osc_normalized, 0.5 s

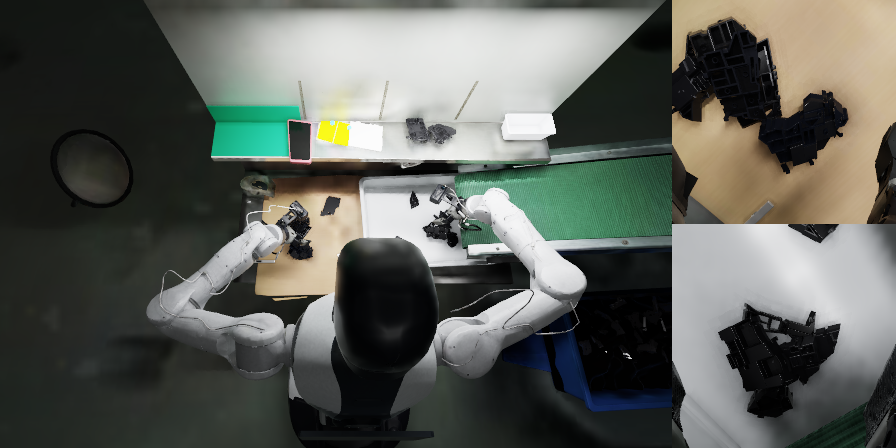R 477 -343 152, 26 38 -89, 82 -57 0, 113. L 392 212 148, 37 -39 -85, -71 -70 1, 113. Camera 47 56 1325, 30 1 -95, 1 -100 -1

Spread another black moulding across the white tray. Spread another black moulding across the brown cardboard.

[-0.114, -0.090, 0.088, -0.003, 0.002, 0.003, -0.88, 0.147, 0.031, 0.101, 0.000, -0.009, 0.003, -0.89]
